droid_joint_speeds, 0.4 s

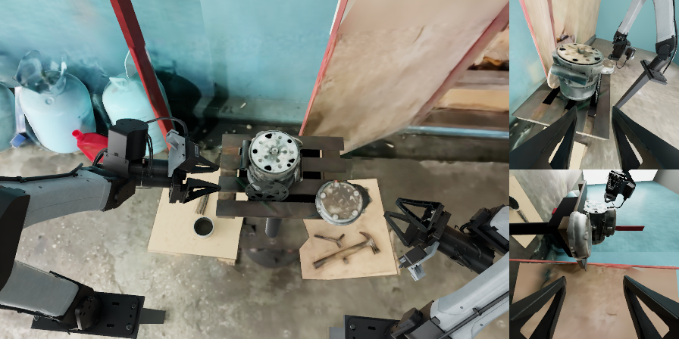R joints -40 134 52 -77 -79 112, 258 -312 41, 50 86 -7, 4 5 100, 80. L joints -15 94 33 20 58 26, 281 85 92, 16 -92 -35, -96 -23 18, 49. Camera 7 -26 760, 41 4 -91, 9 -100 0

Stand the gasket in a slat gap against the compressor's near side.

[-0.05, -0.05, -0.04, 0.01, -0.01, 0.02, 0.18, 0.04, -0.09, -0.01, -0.09, -0.01, 0.02, 0.49]
